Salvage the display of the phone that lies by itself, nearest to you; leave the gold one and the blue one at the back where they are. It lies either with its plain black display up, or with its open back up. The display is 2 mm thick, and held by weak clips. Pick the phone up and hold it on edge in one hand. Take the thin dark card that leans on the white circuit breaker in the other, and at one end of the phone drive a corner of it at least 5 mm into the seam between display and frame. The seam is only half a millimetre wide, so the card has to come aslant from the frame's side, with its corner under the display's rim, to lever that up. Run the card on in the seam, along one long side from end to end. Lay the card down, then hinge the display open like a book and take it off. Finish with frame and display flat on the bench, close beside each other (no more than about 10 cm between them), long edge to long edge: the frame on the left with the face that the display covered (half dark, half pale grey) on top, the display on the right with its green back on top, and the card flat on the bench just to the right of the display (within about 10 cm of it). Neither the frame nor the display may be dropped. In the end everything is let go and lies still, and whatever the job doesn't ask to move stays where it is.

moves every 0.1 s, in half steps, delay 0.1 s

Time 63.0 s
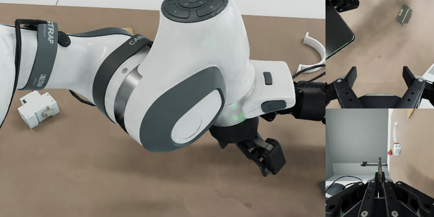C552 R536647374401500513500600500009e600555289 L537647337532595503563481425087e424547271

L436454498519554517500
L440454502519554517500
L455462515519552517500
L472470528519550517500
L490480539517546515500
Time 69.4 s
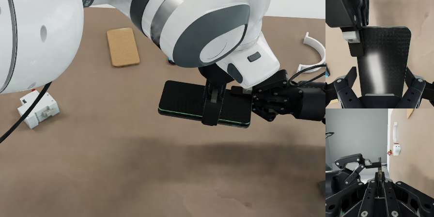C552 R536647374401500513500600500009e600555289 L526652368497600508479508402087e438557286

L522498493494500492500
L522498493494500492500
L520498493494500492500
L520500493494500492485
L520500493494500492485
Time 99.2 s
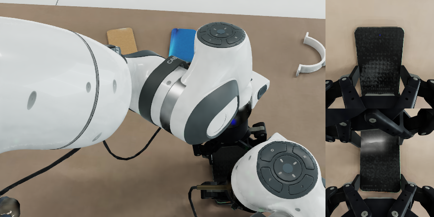C552 R539685339499593537600500501080e572547242 L538682357520598499598480500078e447564287

L498484498502500472490
L498484498502500474490
L496484498503500476490
L496484496503502480490
L496484496503502482490
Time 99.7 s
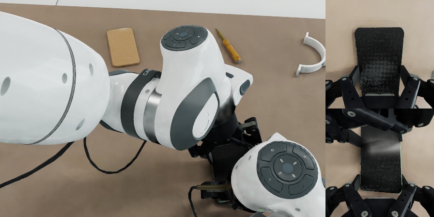C552 R539685339499593537600500501080e572547242 L539680357535594499594465502078e443561287

L496486494503504488490
L496488494504504492490
L496488494504504496490
L496490494504504496490
L498490494
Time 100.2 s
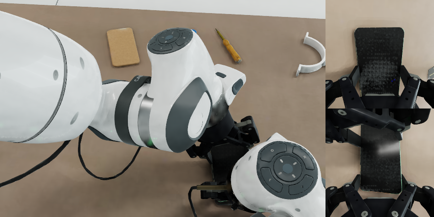C552 R539685339499593537600500501080e572547241 L538680357539592499592461501078e441560288

L496490496
L496490496
L496490496
R500502500 L496488496
L496488496502502496490
R500500500500500500514 L496488496502502494490
R500500498498500500508 L496486496502502494490
R501484486492502500508 L496486496504504492490
R504472474486506499500 L496484496504504492490
R511450457476510499500 L496482494504504492490
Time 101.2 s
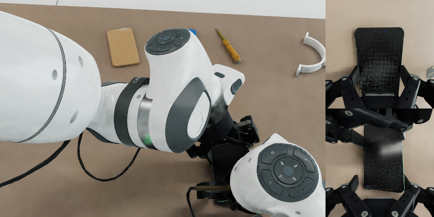C552 R537683338498593537600502501088e573547240 L539680357541591499591459501078e441560288

R517436449468510502500 L494482494503502490490
R516446463476508499500 L494482494504502492490
R529434480478508505500 L492478494503502484490
R545428489477508511500 L490474493503504476490
R564420500473508522500 L486468493504504464490
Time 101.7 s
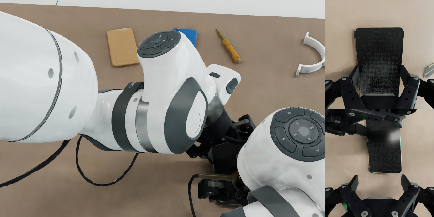C552 R537675331494597522600507496088e582544233 L539679357546589499589454502078e440560289

R573412510474508530500 L480464493504504458490
R557432509479506523500 L480468493504502468490
R549438509482506529500 L478466493506502468490
R539442510482504533500 L482460495506502462490
R525446515485502543500 L486448497507502453490
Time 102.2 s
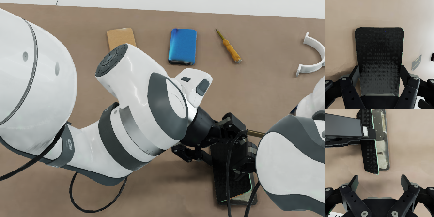C552 R547663335477597511597524490088e589543228 L538678357566575499575434503078e434558292

R513450523489500547500 L484440497507504449490
R494458530495500550500 L482428499507504447490
R480468533497498552500 L480418499507502447490
R470478536499498554500 L472408500507504447490
R468484540497496554500 L468402500507504447490
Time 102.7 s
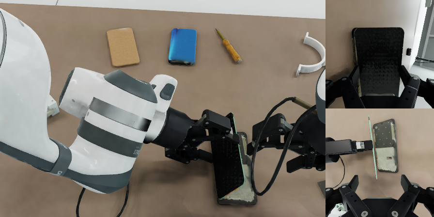C552 R547654341449586511585552489088e594542231 L536672357586551499551414503078e428557295

R469486544497496554500 L450400507507508449490
R469484548499496556500 L435402516505510450490
R478488537498496542500 L445424515506508464490
R476488535498496540500 L439430520506510466490
R472484534498496542500 L439432516504514466490
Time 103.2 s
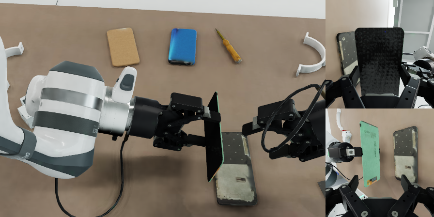C552 R543651348426566513566575492088e598541242 L528659361597523496523403502078e420556297

R474484528498494536500 L448440509504516472490
R465486526500494542500 L445448511504518474490
R458486529501496548500 L447456511504518474490
R443486525503496554500 L460466506505516480490
R437490526503496556500 L472476506505514486490
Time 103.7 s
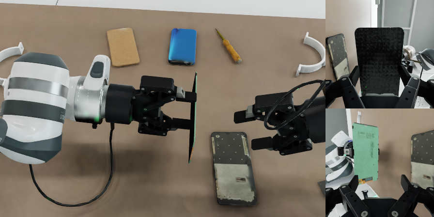C552 R535648352412546514546589495088e600541253 L518649365600504491505400502078e415556300

R455496521502496542500 L488486503506512492490
R459496520500496540500 L498488498508510496490
R461492518500496538500 L502490496508510498490
R461488516502496538500 L500490494508508498490
R473490514502496530500 L500490494508508498490
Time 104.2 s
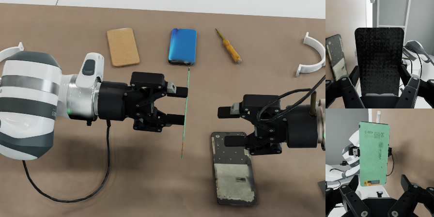C552 R526648354404523514523597497088e601544266 L516648366599500489500400503078e414557302

R477492511502498526500 L500490494506508498490
R479490511501498524500 L500490494506508498490
R479488509501496522500 L500492494506508498490
R478490507501496522500 L500492494506508500490
R478490507499496522500 L500492494506508500490
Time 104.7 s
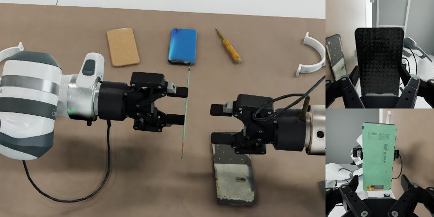C552 R522648356402511515511599499088e601546274 L516648366599500489500400502078e414557302

R484492505499496518500 L500490496506508500490
R486494505499496516500 L500490496506508500490
R488492505501496516500 L500490496506508500490
R490490505501498514500 L500490494506508500490
R494492502499498512500 L500492494506508500490
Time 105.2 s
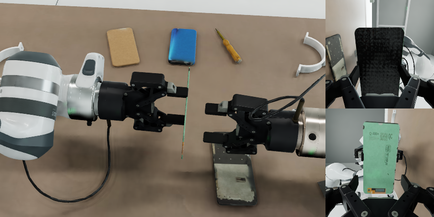C552 R519647357401505514505600500088e601548278 L516648366599500489500400502078e414557302

R496492502499498510500 L500492496506506498490
R498492500499496510500 L498492496506506498490
R500490500498496508500 L498494496504506498490
R500490500498496508500 L498494496504506500490
R500492500498496508500 L498494496504506500490
R500492500498496508500 L498494498504506500490
R500492500498496508500 L498494498504504500490
R500492500498496508500 L498494498504504500490
R500492500498496508500 L498494498504504500490
R502494502498496506500 L498494498504504500490
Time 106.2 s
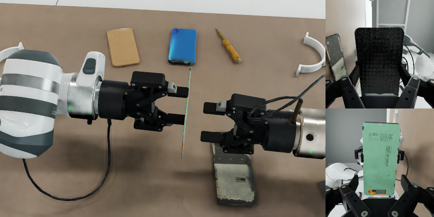C552 R518647357401502514502600500088e601549279 L516648366599500488500400501078e414557302

R504498502 L498494498504504500490
R506500502 L498496498
R506500500 L498496498
R506498498 L498496498
R508498496 L500498496
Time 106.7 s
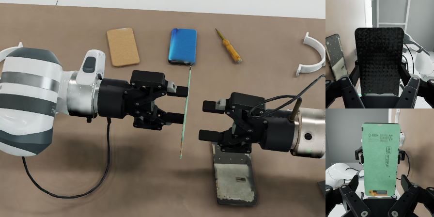C552 R517647357401500514500600499088e601549281 L516647366599500487500400500078e414557302

R506498496 L500498496
R506500496 L500498496
R506500494 L500498496
R506500494
R504500494
R504500494
R504500494
R504500494
R504500494
R504500494
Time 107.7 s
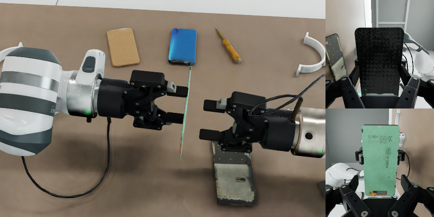C552 R518646358401500514500600500088e602549281 L516647365599500486500400499078e413557302

R504500494
R502500496
hold
hold
hold
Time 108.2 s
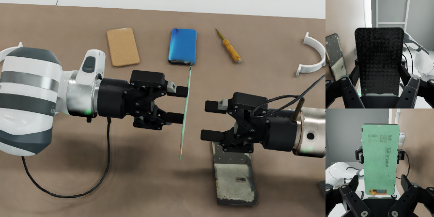C552 R518646357401500513500600500088e602549281 L516647365599500486500400499078e413557302

R492500498
R486500501
R476500503
R470502508
R475504510
R475506514
R477508515
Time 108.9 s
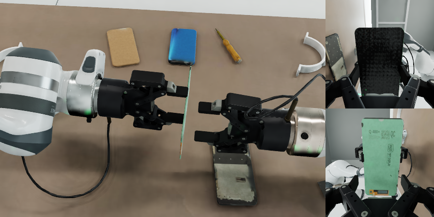C552 R515646356401499511499600500088e601550281 L516647365599500486500400499078e413557302

R479508515498506500500
R477506515498506500500
R477506517498506500500
R475506518498506498500
R475506518498508498500
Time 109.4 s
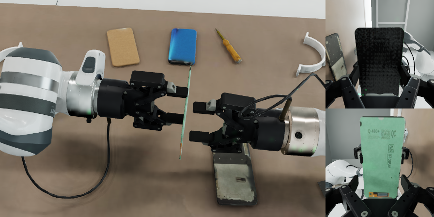C552 R513646356400499510499600500088e601550282 L516647365599500486500400499078e413557302

R479506515498508498500
R483506513498506498500
R487506513498506498500
R489506515498506498500
R489506515498506498500
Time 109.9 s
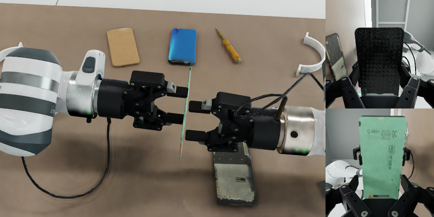C552 R511646356400498510498600500088e601551283 L516647365599500486500400499078e413557302

R489506513498506498500
R489506513498506498483
R491506511498506498483
R491506511498506498485
R488502509498506500500
R489502511498506500500 L504500498
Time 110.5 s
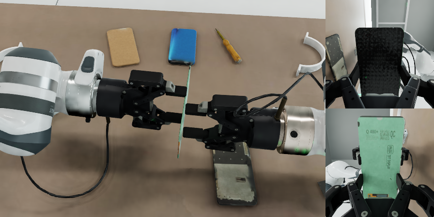C552 R511646357401499510499600500071e601551283 L515647366599500486500400499078e413557302

R489502511498506500500 L504500498
R489502511498506500500 L504500498
R489502511498506500500 L504500498
R489502511498506500500 L504500498
R488502509 L504500498
R488502505 L504500498
R490502503 L506500496
R492500500 L508498494
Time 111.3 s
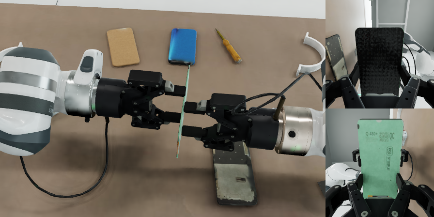C552 R511647358401499512499600499071e600551283 L515647366599500487500400499078e413557302

R492500500 L508498494
R492500500 L508498494
R492500500 L508498494
R492500500 L508498494
R492500500 L508498494
R494500500500500498517 L508498494
R494500500500500498517 L508498494
R494500500500500498515 L508498496
hold
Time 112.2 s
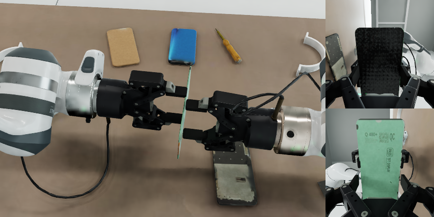C552 R510646358401499512499600499087e600551283 L516647365599499486499400499078e413557302

R502502504 L498502506
R504502504 L494502508
R502502504 L494502508
R500500504 L494502508
L494502508
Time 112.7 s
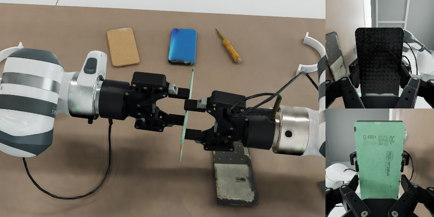C552 R509647358401500512499600499088e600551283 L516647364599499485499400499078e413557302

R498500502 L494502508
L494502508
L494502508
L494502508
L496500508
L498500506
hold
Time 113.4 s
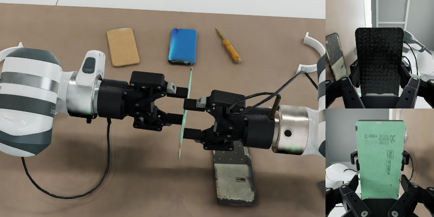C552 R509647358401500512500600499088e600551283 L516647365599500486500400499078e413557302

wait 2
R500500500500500500494
R498500500500500500494
R500500500500500500484
R500500500500500500490
R500500500500500500490
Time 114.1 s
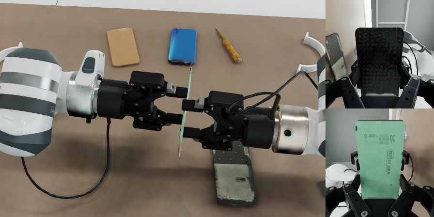C552 R509647358401500512500600499080e600551283 L515647365599500486500400499078e413557302

R500498500500500502493
R500498500500500502493
R500498500500500502493
R500498498 L502500500500500500514
R500500498 L502500500500500500510
L494500502500500500510
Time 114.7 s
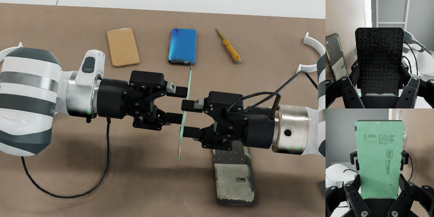C552 R509647359401500513500600499079e600551283 L515647365599500486500400499081e413557302

L488500503
L462502504
R500496500 L438502506
R502496498502500498490 L412500505
R506496498502500496490 L396496502
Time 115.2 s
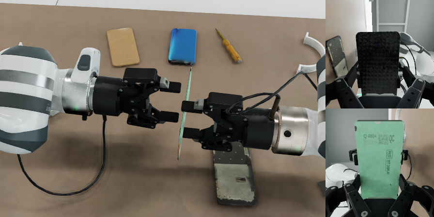C552 R509647359401500513500600498079e600551284 L512647368599500487500400499087e412557303

R506496498 L415496493
R520502495501498484490 L415486485498504508500
R534506492500498472490 L417478479499504514500
R533504490500496474490 L434474476499504514500
R547498481500494466490 L426460474501502522500
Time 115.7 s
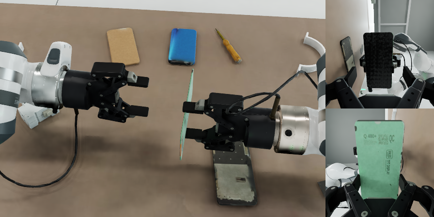C552 R511650360401505514505600498079e600551283 L497648371599503487503400498087e408556302

R557500477500492458490 L420454469502502532500
R555500475500494460490 L430462468502502530500
R560500470500494458490 L422458471502500536500
R566504466499494454490 L418458471502500540500
R560506464500496460490 L430470472502498534500
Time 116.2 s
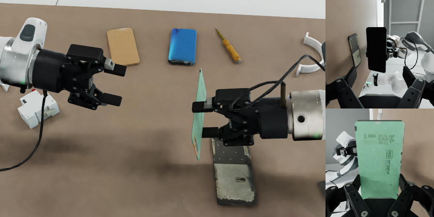C552 R517652360404525511525597496079e599547275 L485641371597519486519402496087e405550290

R564504466501496456490 L424466474502498536500
R570508464501494454490 L418468471502498540500
R560506464500496460490 L430476472502498534500
R564506466499496456490 L424468474502498536500
R570510464499496450490 L418466475504498538500
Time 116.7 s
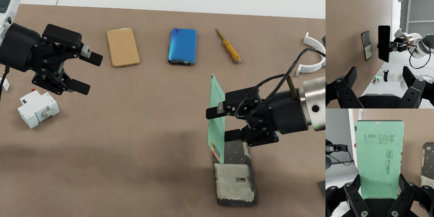C552 R526654358412547508547588496079e599544266 L473634371591540486539408493087e404545277

R558508467502496458490 L434478476502498532500
R562508468501496456490 L441478479502498528500
R570512466501494452490 L449482481501498524500
R582524467501494444490 L461492482499498518500
R586530469500496440490 L473498484499498512500
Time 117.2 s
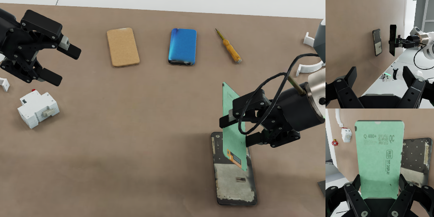C552 R535658356427568504568573496079e598542260 L463628370583555488554416491087e404543268

R588536469502496440490 L483502485498498508500
R590542471502496440490 L487506485498500506500
R595546472502496440490 L487506485498500506500
R597548474502496440490 L489506485498500506500
R597546476502496440490 L489506485498498506500
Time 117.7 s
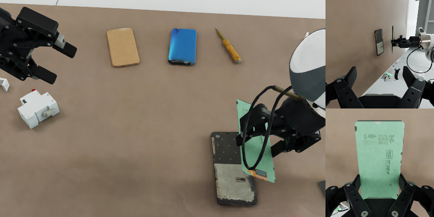C552 R548667353455590501589545497079e597542258 L462628370582556488556417490087e404543266

R595546478502496440490 L489506485498498506500
R591548481503496442490 L489506485
R581546485503496448490 L489506485
R562536492502496464490 L489504483
R546538497502496474490 L491504485
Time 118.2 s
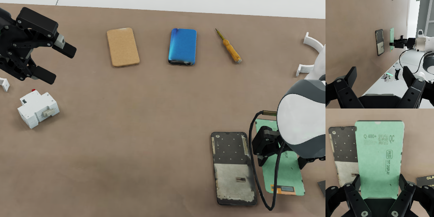C552 R561676349489599499599511499079e597542258 L461628370581557488556418491087e404543266

R538536502503496480490 L491504485
R532532502503496484490 L493504484
R524532503503496490490 L493504484
R518528503504496492490 L493504484
R518524503504498494490 L493504484
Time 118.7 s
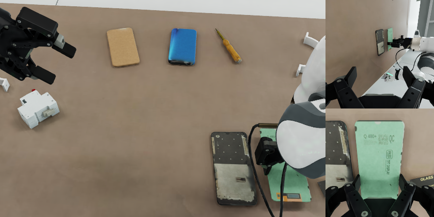C552 R565682348498600498600502500079e597543263 L461628370581557489556418491087e404543266

R516522503504498494490 L493504484
R516520503506498494490 L493504486
R514518503506496494490 L495502488
R514516501506496496490 L496502492
R514514501504496496490 L498502496
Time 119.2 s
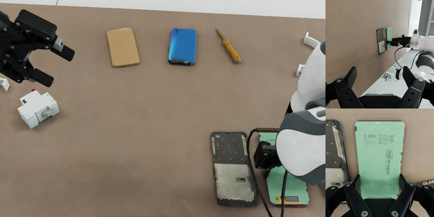C552 R565685349498600498600502499079e598544266 L460628368580558488558419491087e404542265

R516512501504498496490
R516510501504498496490
R516510501504496496490
R516510499504496496490
R516510499504496496490
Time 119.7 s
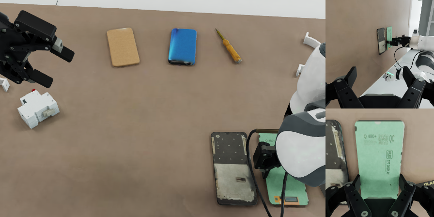C552 R565686349498600498600502499079e598544267 L460628368580558489558419491087e404542264

R516510499504496496490
R516510499504496496490
R516510499504496496490
R514510497
R512508495
R510508495
R510508495
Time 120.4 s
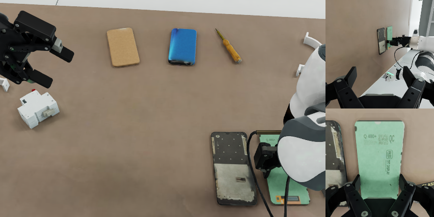C552 R566686349500600500600500501079e598544267 L460628368580559489558419492087e404542264

R508508496500500498514
R508508496500500500510
R506506496500500500510
R504502498
R500494502
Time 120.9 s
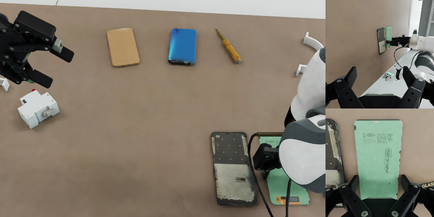C552 R567687349500600500600500501088e598544267 L460628368580559489558419492087e404542264

R498490502
R498480502
R498468502
R504452502
R510434501
R532410496
R552390491
R577374485
R593366480
